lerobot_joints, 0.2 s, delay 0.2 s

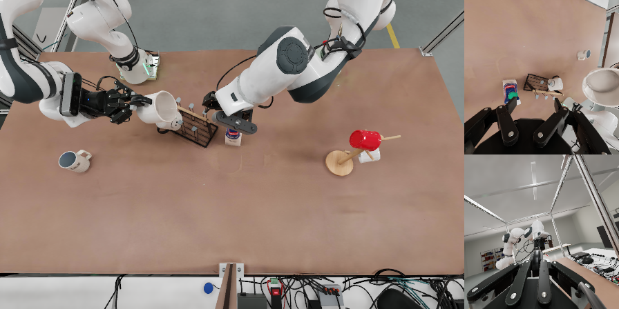R joints 39 -1 -39 -139 104 83 -124, 482 -246 455, 10 96 26, 97 -4 -23, 16. L joints -17 24 -32 -90 -16 122 -28, 465 -27 346, -16 -48 -86, -11 -86 50, 88. Camera 823 31 938, -34 -2 -94, 0 100 -2
{"right_j1.pos": 39.2, "right_j2.pos": -1.1, "right_j3.pos": -39.3, "right_j4.pos": -139.0, "right_j5.pos": 103.8, "right_j6.pos": 82.6, "right_j7.pos": -123.8, "right_grip.pos": 19, "left_j1.pos": -16.7, "left_j2.pos": 23.6, "left_j3.pos": -32.4, "left_j4.pos": -89.8, "left_j5.pos": -16.3, "left_j6.pos": 121.6, "left_j7.pos": -27.8, "left_grip.pos": 99}

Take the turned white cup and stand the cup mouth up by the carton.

{"right_j1.pos": 39.2, "right_j2.pos": -1.1, "right_j3.pos": -39.3, "right_j4.pos": -139.0, "right_j5.pos": 103.8, "right_j6.pos": 82.6, "right_j7.pos": -123.8, "right_grip.pos": 0, "left_j1.pos": -5.9, "left_j2.pos": 23.2, "left_j3.pos": -42.2, "left_j4.pos": -94.7, "left_j5.pos": -44.5, "left_j6.pos": 134.1, "left_j7.pos": -5.7, "left_grip.pos": 100}
